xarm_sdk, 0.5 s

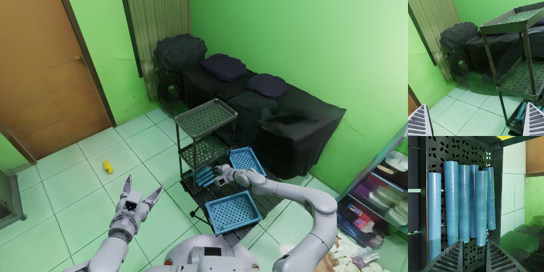R 635 8 84, 55 46 -69, 54 44 72, 27. L 290 291 486, 94 -1 -34, -11 -96 -27, 119. Camera -125 59 1187, 70 2 -72, 5 -100 2
right.set_servo_cartesian([635.0, 8.2, 83.9, 133.8, -0.4, 129.7])
right.set_gripper_position(189)
left.set_servo_cartesian([290.4, 290.6, 485.7, -141.2, -64.3, -42.3])
left.set_gripper_position(842)

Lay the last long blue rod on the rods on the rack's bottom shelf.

right.set_servo_cartesian([610.8, -14.2, 87.7, 135.4, -0.3, 129.7])
right.set_gripper_position(200)
